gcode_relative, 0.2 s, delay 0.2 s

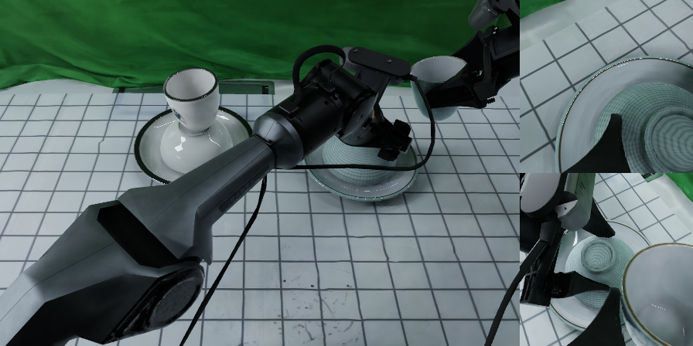R 519 -235 144, 30 64 -71, 89 -46 -3, 73. L 502 -145 63, 56 -36 -74, -55 -84 0, 71. Camera 20 13 505, 67 0 -74, 1 -100 1

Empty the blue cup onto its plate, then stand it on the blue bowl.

T1 G91 G1 X0.0 Y0.0 Z0.0 A0.0 B0.0 C0.0 S31.8
T2 G91 G1 X-7.4 Y5.7 Z17.8 A0.1 B0.5 C-0.1 S98.5
